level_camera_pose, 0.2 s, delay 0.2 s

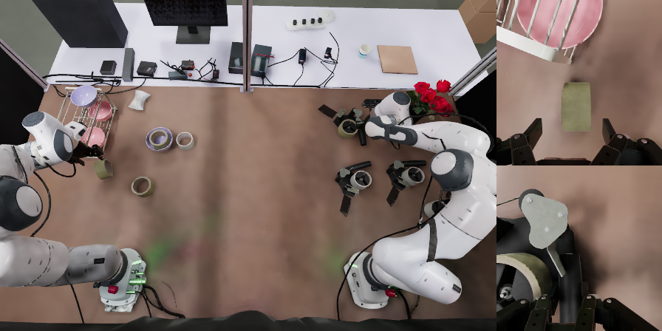R 633 1153 689, 0 99 16, 100 0 0, 32. L -704 1044 449, -1 100 0, 94 1 34, 78. Camera 1182, 1 92 38, 100 -1 0
R658788422500599516600500500032 L324761362499600500594501534078

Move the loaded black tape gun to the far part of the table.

R658787424500598517600500500001
